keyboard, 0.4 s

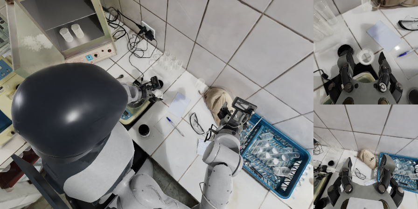R 317 637 205, 46 38 80, 87 0 -50, 83. L 15 941 397, 78 57 25, 31 0 -95, 70. Camera 1016, 0 94 33, 100 0 0

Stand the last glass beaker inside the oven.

R> x1 L> d2 f13 w1
